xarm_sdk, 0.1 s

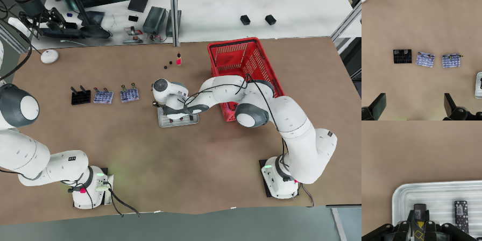R 436 106 25, 20 2 -98, 7 -100 -1, 19. L 556 552 531, -1 -1 -100, 10 -99 1, 88. Camera -175 15 1166, 41 -1 -91, -5 -100 -1
right.set_servo_cartesian([436.3, 106.4, 24.7, -179.5, -11.4, 4.0])
right.set_gripper_position(188)
left.set_servo_cartesian([556.2, 551.6, 530.6, 179.3, 0.6, 6.0])
left.set_gripper_position(850)

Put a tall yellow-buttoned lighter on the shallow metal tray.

right.set_servo_cartesian([435.0, 104.7, 25.5, -179.7, -11.0, 4.1])
right.set_gripper_position(289)
left.set_servo_cartesian([544.6, 540.3, 485.5, 179.3, 0.6, 5.4])
left.set_gripper_position(462)
